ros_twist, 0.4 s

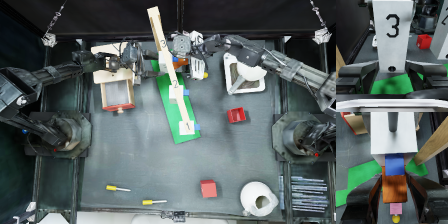R 253 8 160, 0 69 -72, 100 0 0, 36. L 254 65 138, 0 -97 -24, -100 0 0, 42. Camera 3 2 851, 11 5 -99, 1 -100 -5

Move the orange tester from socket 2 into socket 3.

right_twist: {linear: {x: -0.002, y: 0.002, z: 0.002}, angular: {x: 0.01, y: 0.02, z: 0.00}}
right_gripper: {position: 0.047}
left_twist: {linear: {x: -0.003, y: -0.003, z: 0.000}, angular: {x: 0.00, y: 0.01, z: 0.00}}
left_gripper: {position: 0.031}
